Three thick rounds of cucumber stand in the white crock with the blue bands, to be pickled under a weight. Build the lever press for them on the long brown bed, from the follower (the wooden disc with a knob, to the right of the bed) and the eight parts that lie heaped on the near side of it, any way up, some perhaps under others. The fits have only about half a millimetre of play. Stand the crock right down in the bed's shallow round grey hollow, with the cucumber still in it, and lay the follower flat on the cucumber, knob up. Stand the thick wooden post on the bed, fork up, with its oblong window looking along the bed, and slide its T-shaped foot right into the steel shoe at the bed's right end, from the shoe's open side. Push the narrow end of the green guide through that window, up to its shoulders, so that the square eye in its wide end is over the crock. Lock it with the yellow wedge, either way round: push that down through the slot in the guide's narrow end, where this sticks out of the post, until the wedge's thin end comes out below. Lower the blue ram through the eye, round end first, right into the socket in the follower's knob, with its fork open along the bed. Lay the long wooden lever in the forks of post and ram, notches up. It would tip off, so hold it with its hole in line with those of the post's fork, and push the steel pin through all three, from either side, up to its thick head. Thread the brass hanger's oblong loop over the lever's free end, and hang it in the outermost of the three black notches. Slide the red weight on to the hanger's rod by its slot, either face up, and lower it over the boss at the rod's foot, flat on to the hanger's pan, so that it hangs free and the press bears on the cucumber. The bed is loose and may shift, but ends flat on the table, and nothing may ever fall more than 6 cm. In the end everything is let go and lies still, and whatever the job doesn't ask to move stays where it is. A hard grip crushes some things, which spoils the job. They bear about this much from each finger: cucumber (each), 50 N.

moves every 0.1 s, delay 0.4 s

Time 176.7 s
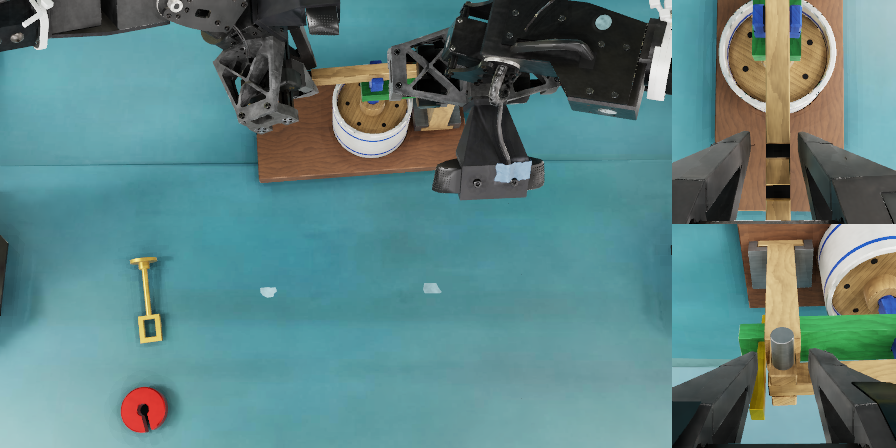C574 R529672335497596528400499495024 L493673337554584505509500400028

R499489487 L464494433513529516500
R499496490 L462508433514531519500
R499498491 L461517435515532521500
R498498491 L462527439516534524500
R498498491 L463533441517535525500
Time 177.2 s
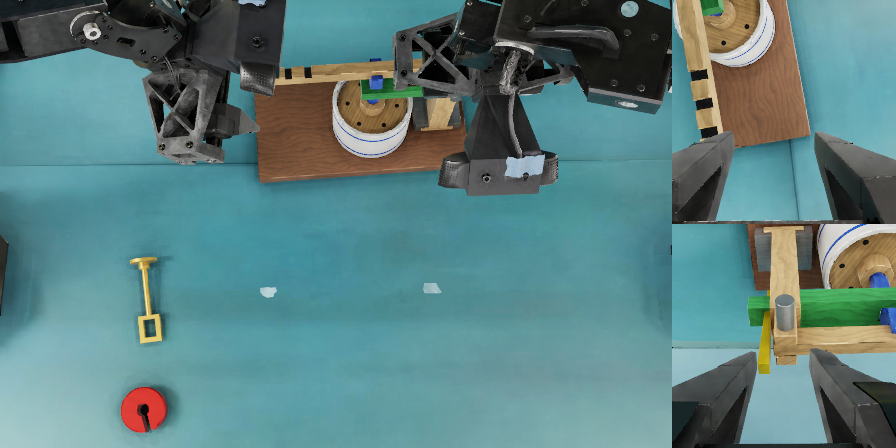C574 R530663333498596529400499496025 L479661321546589504486512402043

R499499492 L465536446518535525500
R500499495 L467539450519534526500
R500500498 L472539456521533525500
L475539459522532524500
L479540464522530521500
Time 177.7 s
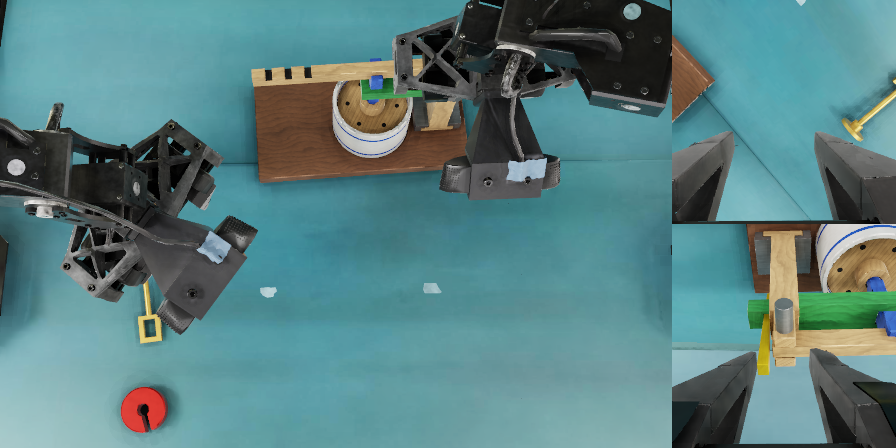C574 R529662331498596528400499495025 L463669293519598510435519426043

L481541467522527519500
L486537481517520514500
L490532493512513510500
L495522502507506505500
L496516505504502503500
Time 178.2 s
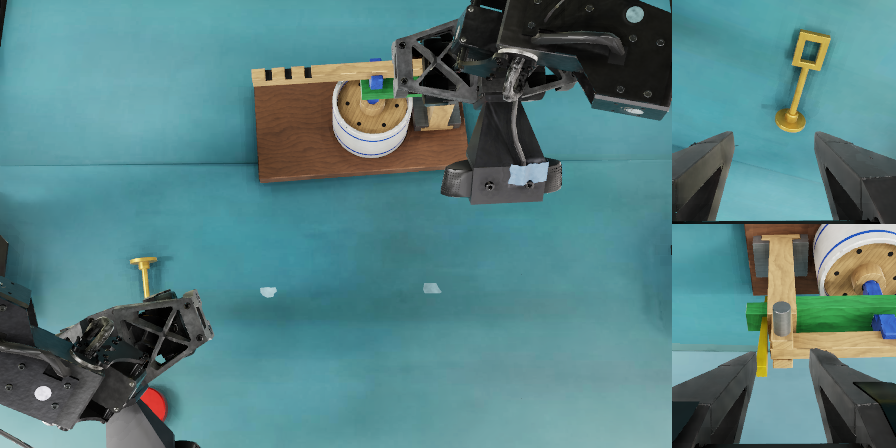C574 R529662330498596528400499495025 L452683275498595533406509467043

L497510504503501502500
L497506503503500502500
L497505502
L497504502
L497504501
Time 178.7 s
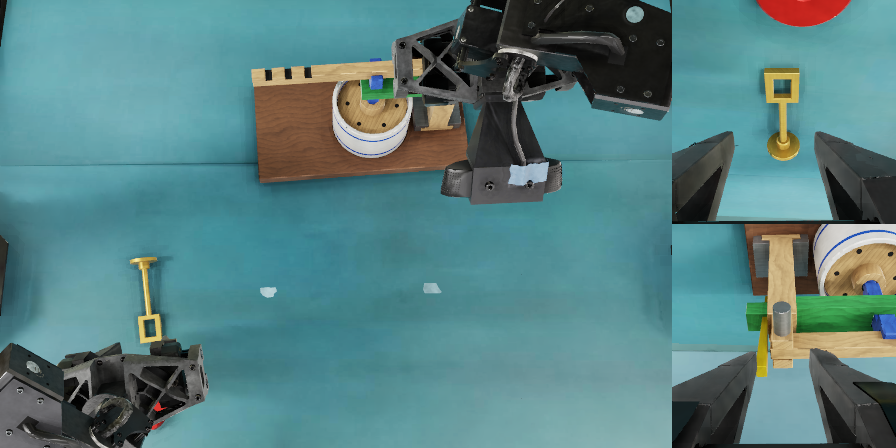C574 R529662330498596528400499495025 L449694271494588547401500486043

L497504501
L498503501
L498502500
hold
hold
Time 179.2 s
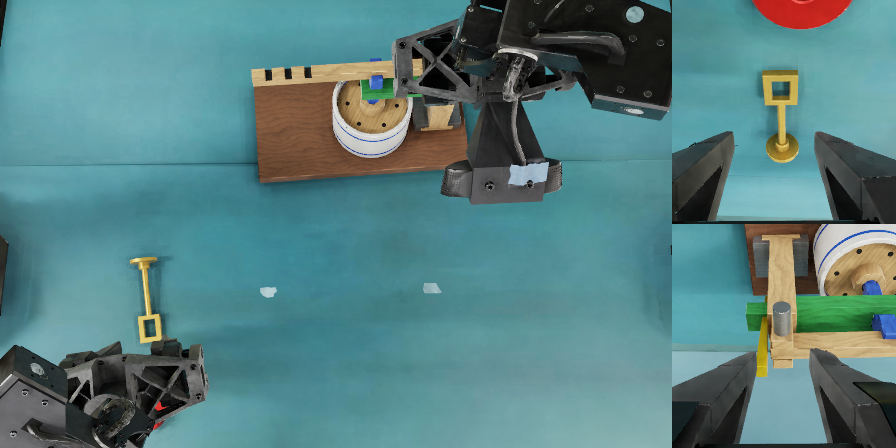C574 R529662330498596528400499495025 L448695271493587548401500486043

hold
hold
hold
L500507504
L499515508
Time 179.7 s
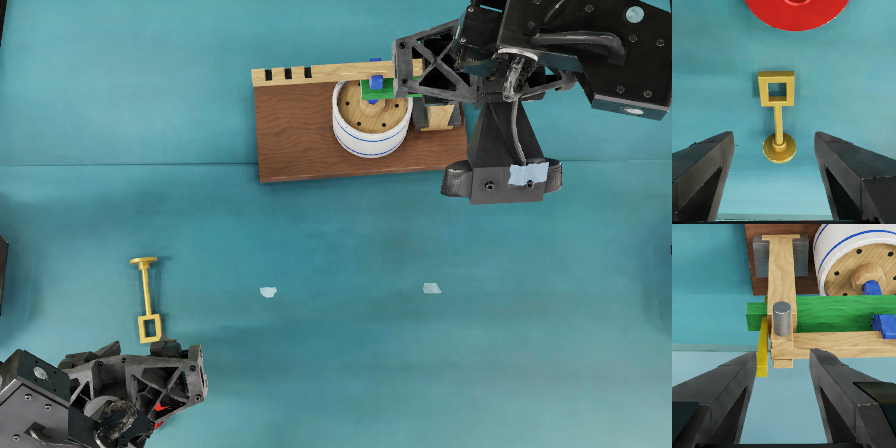C574 R529662330498596528400499495025 L448696271492587549401499486043

L498521512500501499500
L498522514
L498519514
L499515512
L500512510
L500511509
L500508507
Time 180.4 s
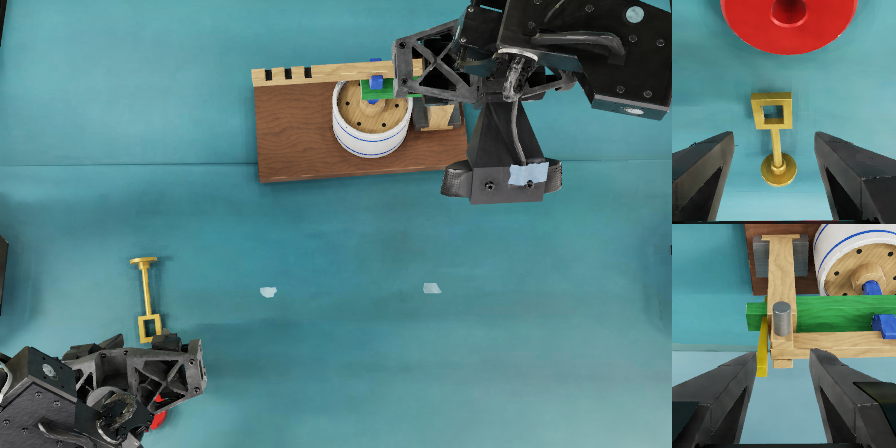C574 R529662330498596528400499495025 L447703274494587550401500488043

L500505506
L500503505
L501502504
L500501503
L500500503
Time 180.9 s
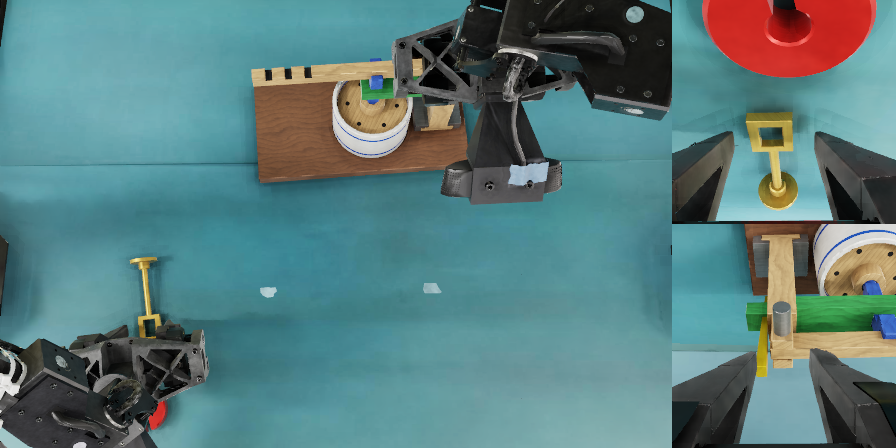C574 R529662330498596528400499495025 L446707277494587550401500488043

L500500503
L500500503
L501500502
hold
hold
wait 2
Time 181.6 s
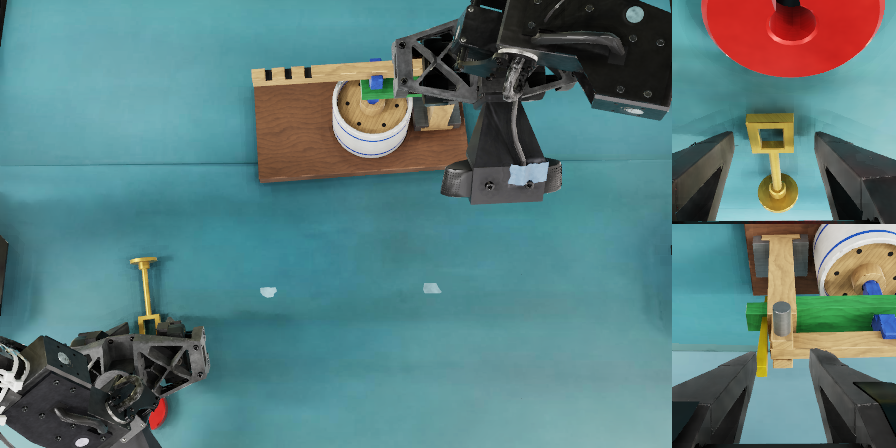C574 R529662330498596528400499495025 L446708278494587550401500488043

L500500500500500501460
L500500500500500501460
L500500500500500500471
L501500500500500500477
L501500500500500500477
L500500499500500500477
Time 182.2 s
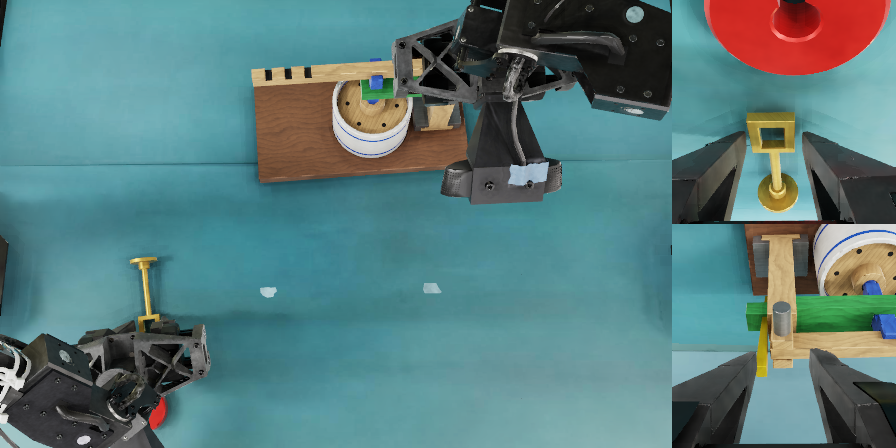C574 R529662330498596528400499495025 L446708278493587550401500487026

L501490499
L501479499
L502468498
L504463498
L504474497
L503486498
L503493498
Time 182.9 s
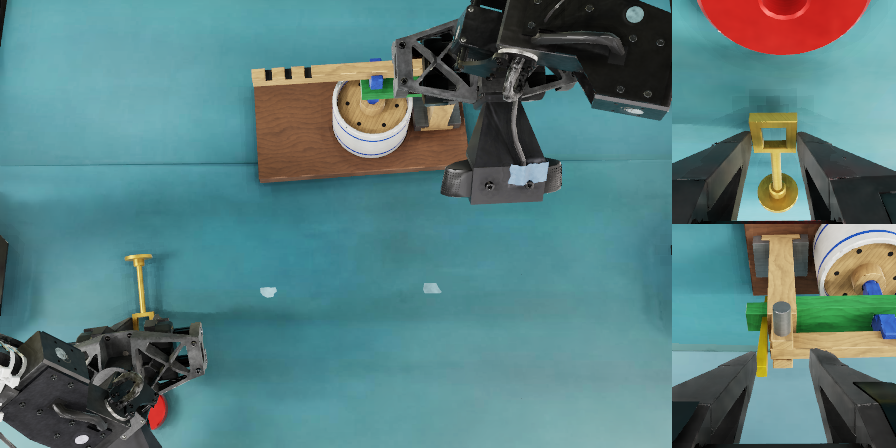C574 R529662330498596528400499495025 L446706279492586550401498487024

L503495497
L503496497
L503496498
L503496498
L502497499
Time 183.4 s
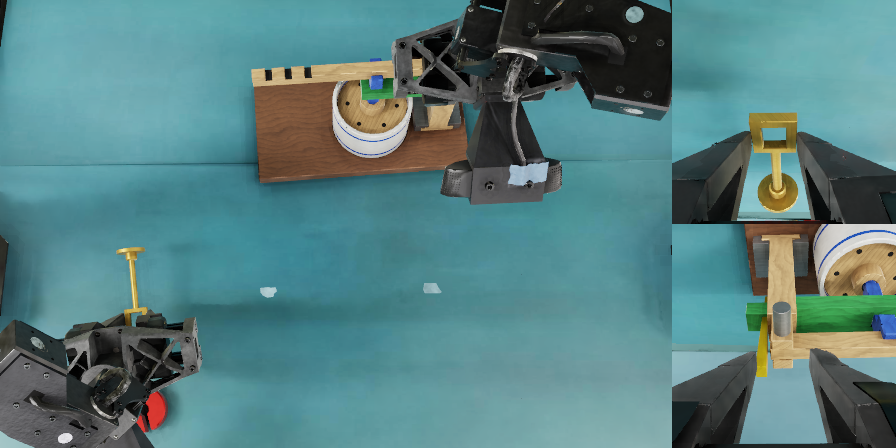C574 R529662330498596528400499495025 L446698279492586550401498487024

hold
hold
hold
hold
R511503495497510504500 L502499510497498491490
R520504490494520508500 L503497521495495483490
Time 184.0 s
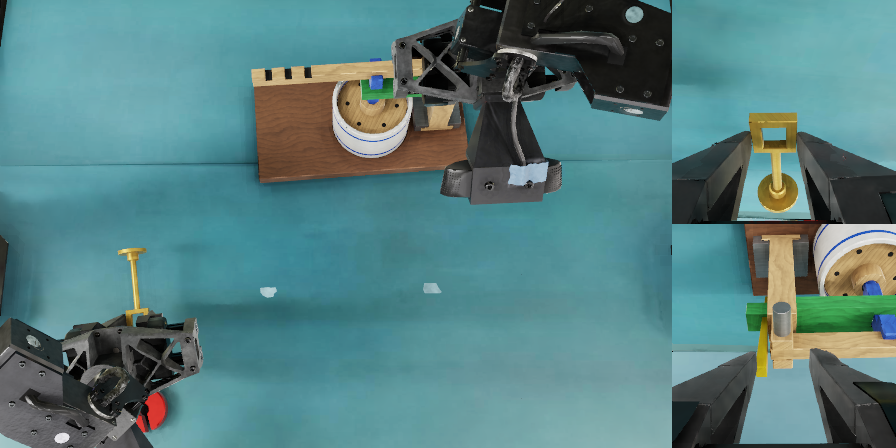C574 R529662330498596528400499495025 L446696278493587550401499487024

R530502484491530513500 L505495530491490474490
R534499481489536516500 L507493533487487469490
R535498480488539518500 L509492533484486467490
R535499479487540518500 L509492533483484467490
R534500478486540518500 L509492533482482468490
R533500478485539517500 L509492532482481470490
R531499479484538518500 L509492533481480472490
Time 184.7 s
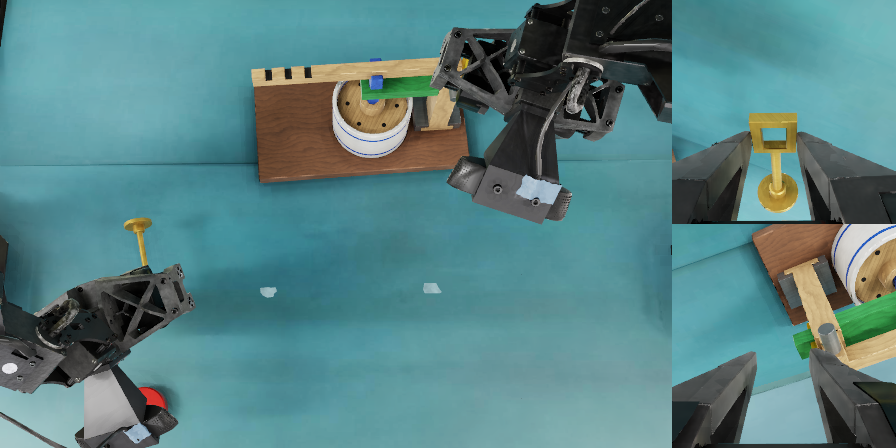C574 R538662323490598519407484534025 L450693287519590538409531473024

R530498478483538519500 L510493533479480473490
R528498479482537520500 L511494535477479474490
R528498479482536521500 L511496536475480475490
R527500481482534521500 L515490539474481474490
R526501482482531521500 L520484542472482473490
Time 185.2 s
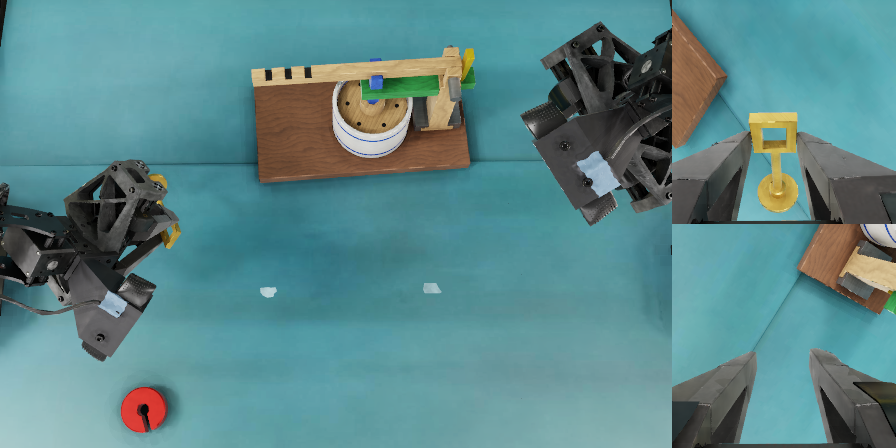C574 R552660313470595511452475584025 L456687302554580525446556437024

R519504488486523515500 L519484543470485474490
R511505493490515510500 L520484544469489474490
R505506497495507504500 L518485539471493477490
R502506500497504501500 L517484534473496479490
R500506502 L517489521482500486490
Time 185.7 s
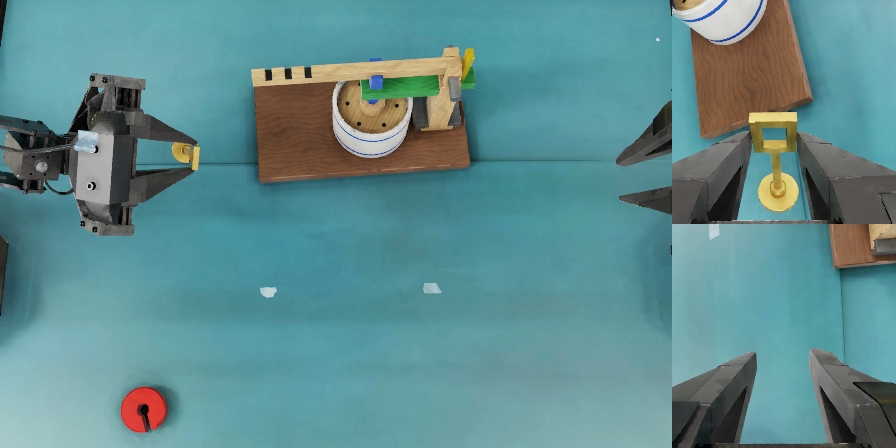C574 R564657304444582510507493600025 L463680320577561518492538408024

R499506502 L517492511490501492490
R500506502 L516497503495501496490
R500506502 L515500501497500498490
R500505502 L512501499
R499503502 L509502499
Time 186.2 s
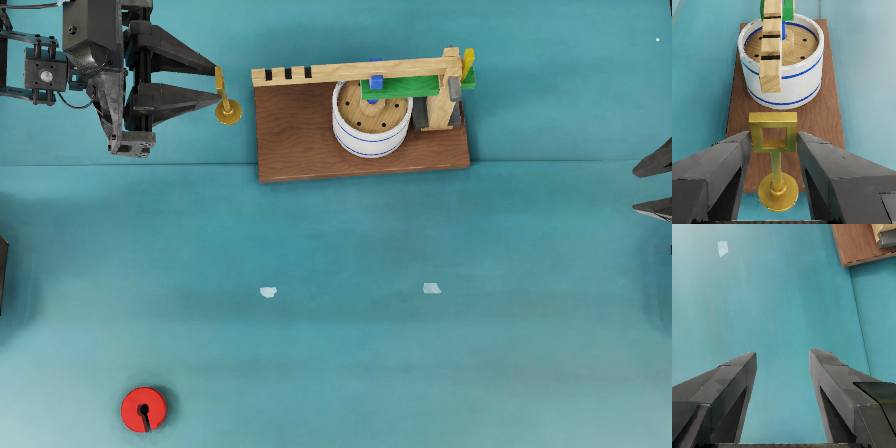C574 R566657302439578510515499599025 L469673335591541508507504400024

L505502500
L504501500
L503502499
L503502499
L503502498
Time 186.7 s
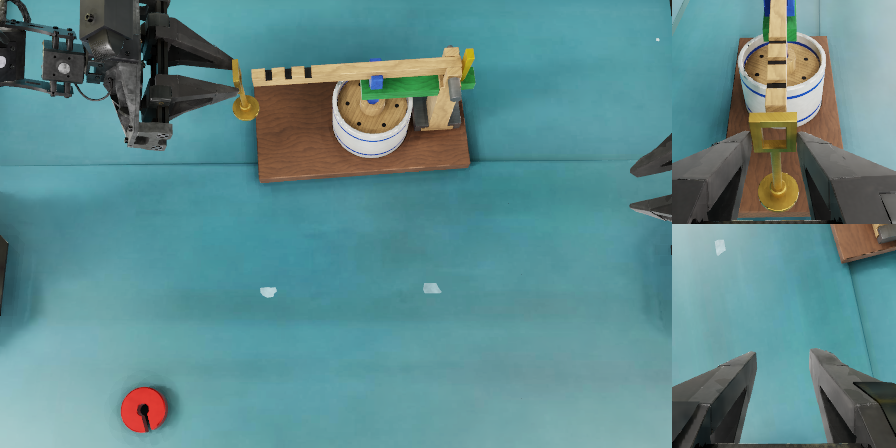C574 R566659302440579510517501598025 L474672336592539507507501400024

L503501498
L502500499
hold
hold
hold
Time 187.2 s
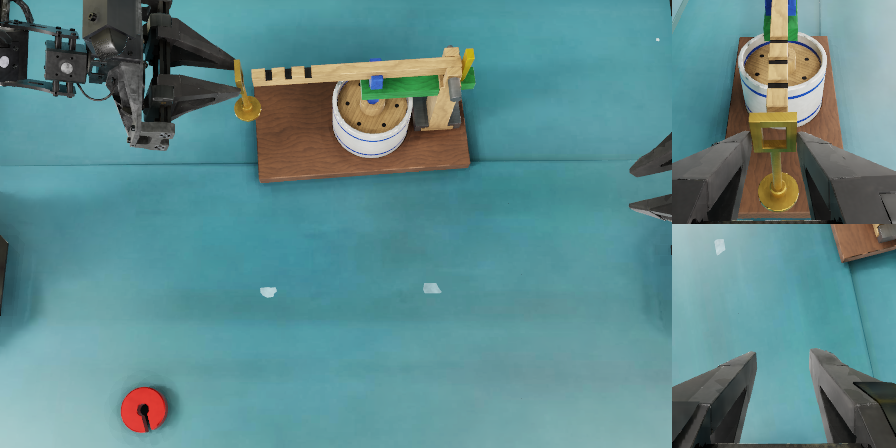C574 R566659302440579510517501598025 L475673336592538507507500400024

hold
L501500500
L503500500500501500490
L504500500
L504500500
L503500499
L502500500
hold
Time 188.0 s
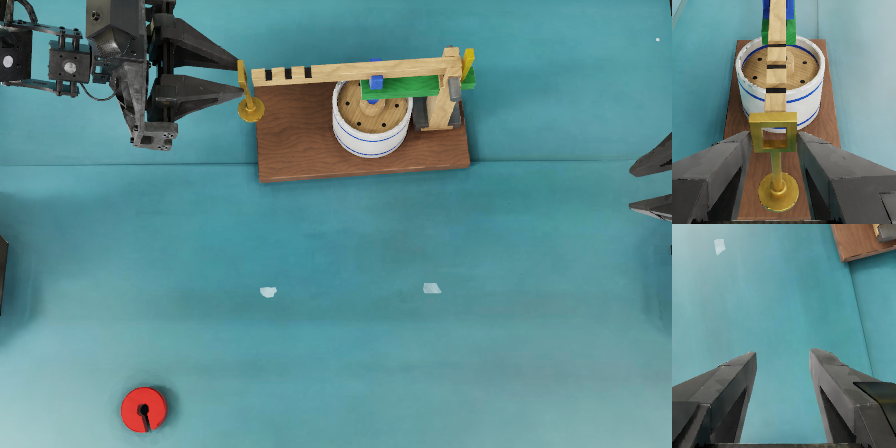C574 R566659302440579510517501598025 L475673336592538506507499400024

L501500500
hold
L501500500
hold
L501500500
L502500501
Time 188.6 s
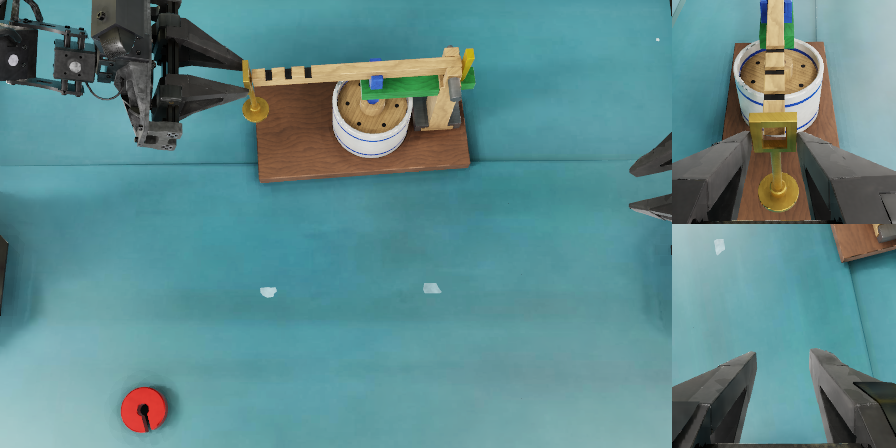C574 R566659302440579510517501598025 L477673336592538505506499400024

L502500500
L503500500
L503500499
L504500500
L504499500
L502500500
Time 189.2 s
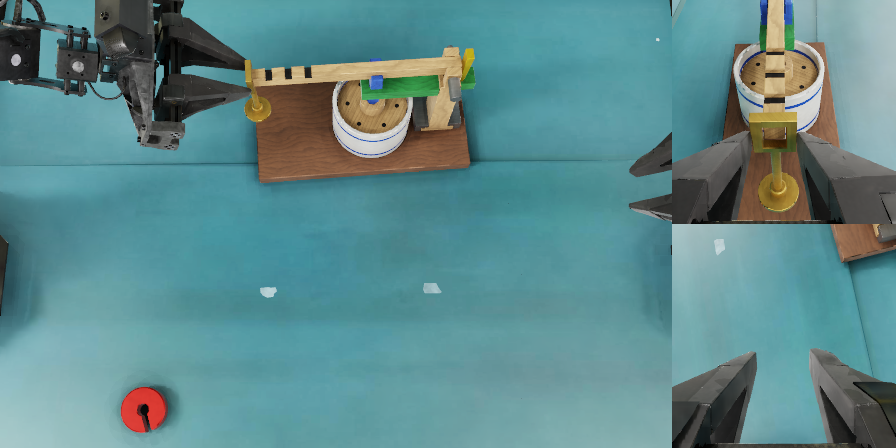C574 R566659302440579510517501598025 L477673336592538505506499400024

hold
hold
hold
L503500500
L505500500
